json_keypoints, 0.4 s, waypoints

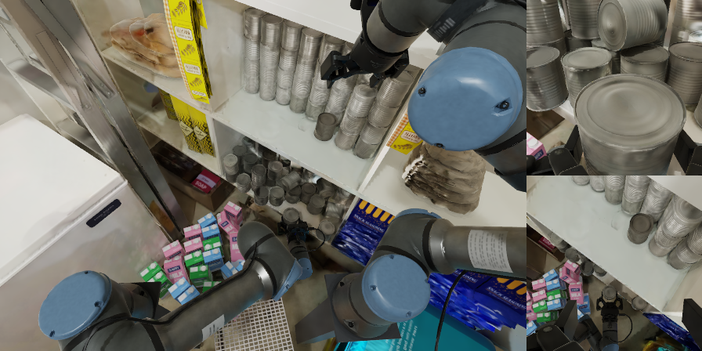R 371 -239 423, 47 -2 -88, 0 -100 3, 88. L 452 -218 -396, 93 1 -37, 1 -100 -1, 75. Camera -104 -16 767, 57 -6 -82, -5 -100 4
{"right": {"points": [313.7, -236.3, 528.6, 370.8, -185.5, 421.7, 370.5, -293.0, 424.5]}, "left": {"points": [340.7, -220.0, -351.3, 452.5, -265.8, -396.6, 451.3, -170.9, -396.0]}}

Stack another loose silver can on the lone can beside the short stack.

{"left": {"points": [444.4, -187.3, -241.9, 534.8, -234.6, -311.7, 549.7, -177.1, -305.9]}}
